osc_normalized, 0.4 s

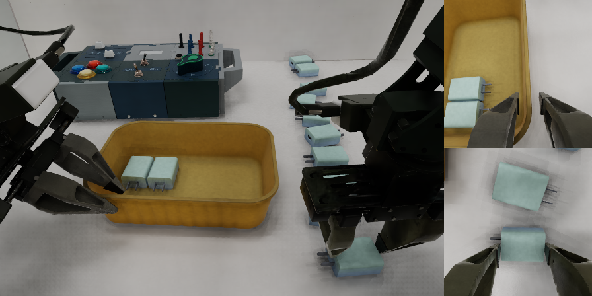R 96 -147 31, 10 1 -99, 10 -100 0, 47. L 140 126 58, 3 -73 -69, -99 9 -13, 20. Camera -101 -9 310, 80 2 -60, 1 -100 -2

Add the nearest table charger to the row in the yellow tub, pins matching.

[0.003, 0.007, 0.184, 0.000, 0.000, 0.000, -0.11, 0.018, 0.000, 0.000, 0.008, 0.004, -0.003, 0.59]
